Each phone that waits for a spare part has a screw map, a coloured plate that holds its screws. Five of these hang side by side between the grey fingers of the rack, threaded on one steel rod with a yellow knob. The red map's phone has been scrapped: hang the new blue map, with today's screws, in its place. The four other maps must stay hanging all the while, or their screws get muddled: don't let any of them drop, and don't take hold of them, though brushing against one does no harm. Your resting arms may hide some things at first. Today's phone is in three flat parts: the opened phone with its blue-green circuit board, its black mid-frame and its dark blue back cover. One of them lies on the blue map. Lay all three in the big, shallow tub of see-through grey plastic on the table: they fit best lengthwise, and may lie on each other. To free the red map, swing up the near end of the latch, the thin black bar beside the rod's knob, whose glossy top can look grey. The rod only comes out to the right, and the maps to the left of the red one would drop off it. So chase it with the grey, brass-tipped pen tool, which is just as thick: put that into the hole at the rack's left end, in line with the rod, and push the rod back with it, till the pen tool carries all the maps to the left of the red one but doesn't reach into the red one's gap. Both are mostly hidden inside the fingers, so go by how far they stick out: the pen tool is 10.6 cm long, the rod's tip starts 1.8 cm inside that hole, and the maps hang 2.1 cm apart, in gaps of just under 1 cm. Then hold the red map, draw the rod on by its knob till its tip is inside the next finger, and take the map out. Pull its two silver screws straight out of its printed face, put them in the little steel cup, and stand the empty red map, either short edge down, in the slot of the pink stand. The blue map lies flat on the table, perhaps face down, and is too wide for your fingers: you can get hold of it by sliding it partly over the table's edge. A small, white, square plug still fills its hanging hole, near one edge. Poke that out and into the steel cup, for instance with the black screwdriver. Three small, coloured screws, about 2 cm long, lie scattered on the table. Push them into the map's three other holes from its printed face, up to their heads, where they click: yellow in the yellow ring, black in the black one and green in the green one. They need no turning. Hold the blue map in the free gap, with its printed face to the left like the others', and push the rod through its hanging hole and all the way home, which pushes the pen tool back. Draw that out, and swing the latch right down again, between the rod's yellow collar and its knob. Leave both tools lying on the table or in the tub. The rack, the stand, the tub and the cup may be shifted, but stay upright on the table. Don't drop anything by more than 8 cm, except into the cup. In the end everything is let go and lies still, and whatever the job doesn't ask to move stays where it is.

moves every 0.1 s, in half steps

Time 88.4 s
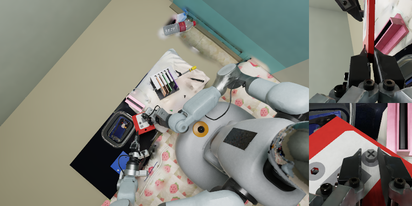C584 R479793263435574516552528581012e598741310 L478792242506539592513591461005e473674167

R498500500500500500486
R498498498500500500491
R498498498500500500491
R500498498500500500491
hold
R496488502
R494478506
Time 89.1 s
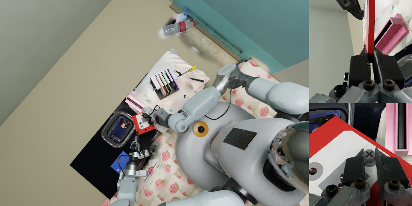C584 R479793263435574516552528581010e598741310 L478791242506538592513591461005e473674167

R509472518
R526470527
R548484533
R560492531
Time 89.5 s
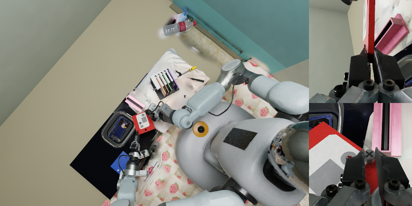C584 R485789269435574517552528581010e603739315 L478791242506538592513591461005e473674167

R566498530
R539498516
R522524491
R517550475
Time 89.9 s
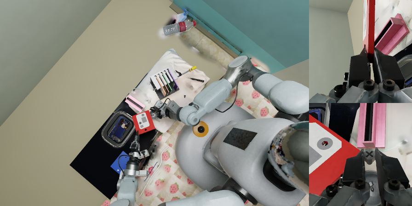C584 R492792271434573517552528581010e611739318 L478791242506538592513591461005e473674167

R525570475
R515548485e519516481
R509536487e515514481
R505532486
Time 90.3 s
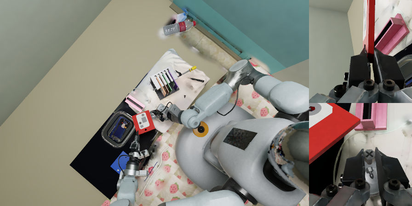C584 R495801268434574516552528581010e614742315 L478791242506538592513591461005e473674167

R507534488
R507530488
R505524490
R504518492
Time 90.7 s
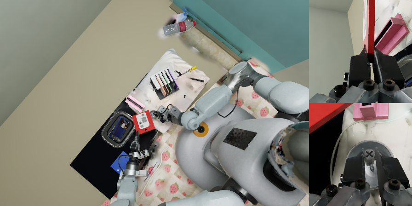C584 R496806266435574516552528581010e614743313 L478791242506538592513591461005e473674167

R504516494
R502514494
R504516492
R504514492
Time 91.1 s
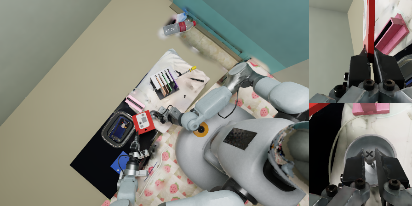C584 R496809265435574517552528581010e615744312 L478791242506538592513591461005e473674167

R504510494
R500504496
hold
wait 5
R500500500498498500514 L499494486
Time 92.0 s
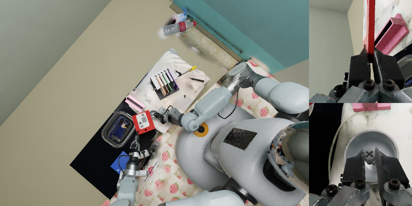C584 R496810264435574516552528581010e615744311 L478791241506539592513591461005e473673166

R500500500498498500513 L499490474
R502500504500500500510 L497488480500490492495
L498488496499480484495
R514488507 L503490510499474478495e508492467
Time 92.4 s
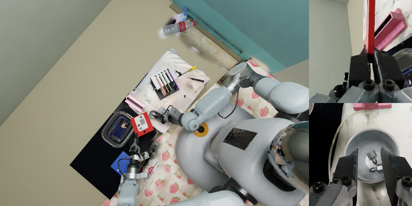C584 R497810264435574515551529581021e616743313 L476790238500540592523589461005e474672162

R533480514 L505492520499472478495e508494469
R549480519504488498500 L506490530499472478495
R555482519508476496500 L508490532499472478495
R549488521510466495500 L508492530499472478495
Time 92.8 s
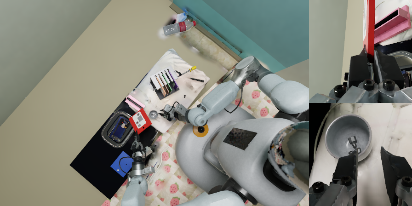C584 R507808268435575511542525587021e623739320 L476790243487543589544583466005e475670159

R539490518510464495500 L508494530499472478495
R537494520512464495500 L506492532501472478495
R537496516512464495500e530456544 L508492532501474478495
R539498518512464495500e530456540 L508494530499474478495
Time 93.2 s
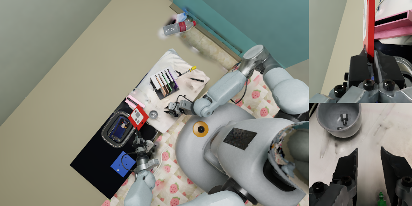C584 R515808270436577499519516597021e629729331 L476789248476547585563574476005e475670158

R537498518512464495500 L510494530499472478495e503502488
R537496520512464495500 L508492532499472478495e503504488
R537496518512464495500 L510494530499472476495
R537498520512464493500 L510494530499474478495
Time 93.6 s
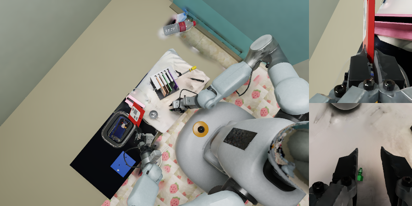C584 R524808274441580489493508599021e632719338 L475789253466554577577563490005e475671157

R537498520512464493500 L512494531499474478495
R537498522512464495500 L512494533499474478495
R539500520512464495500 L512494533499474478495
R539500520512464493500e490438533 L510494532499474478495
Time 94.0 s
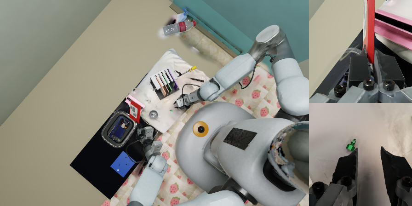C584 R532809277448583481467501594021e634709345 L475789258460562568586550506005e474672160

R537498520512466493500e484438531 L510492532499474478495e498514508
R535498524512464495500 L508492532499474478495e499516510
R539502524512464493500 L508494532501472478495
R536504530512466493500 L508494534499472480495
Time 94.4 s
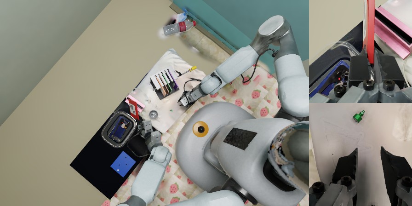C584 R541809281458587475443496582021e631699350 L475788263457569557590536524005e474674163

R530506534514466491500 L510494534499474480495
R524508535514466491500e467454516 L508492534499474480495
R518508533512466491500 L506494530499474480495
R516508531512466491500 L506494534499474480495e497516522
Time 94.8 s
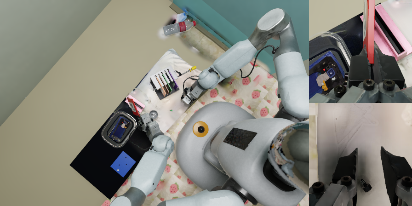C584 R547811287470591472424495565021e625691352 L475788268457577547588523541005e472676169

R514508531514466491500 L504496532499472478495
R514506529511466489500 L500494532499472480495
R512506529511466489500 L498494530499472482495
R510508532514466491500 L500496530499472480495
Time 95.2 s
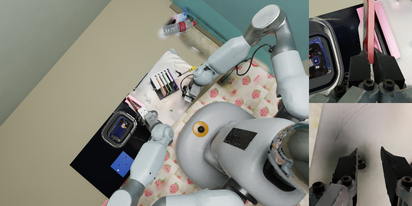C584 R550812292484595474410496543021e616685353 L476788273461585537580511559005e472679175

R512508529512466491500 L498494530499472480495
R514510527511466489500 L496494532499472480495
R512510529511466489500 L498496530499474480495
R505506518508480494500 L495498520499484490495
